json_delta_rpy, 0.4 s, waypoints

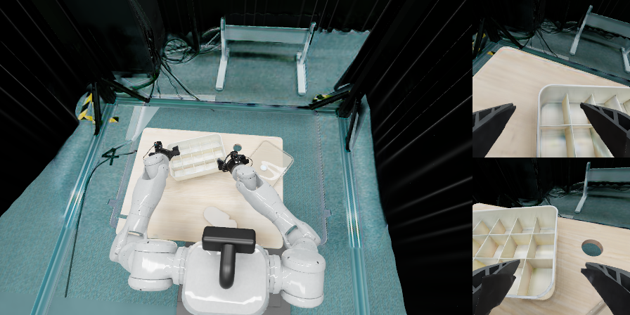R 521 53 110, 69 39 -61, 39 -91 -15, 79. L 536 359 123, 69 12 -71, 30 -95 13, 79. Camera -27 -16 1273, 43 2 -90, 8 -100 1

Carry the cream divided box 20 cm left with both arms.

{"right": {"position": {"x": -0.2, "y": 0.1, "z": 0.0}}, "left": {"position": {"x": -8.2, "y": 9.0, "z": -11.3}, "rotation": {"roll": 0.5, "pitch": 2.9, "yaw": 1.9}}}
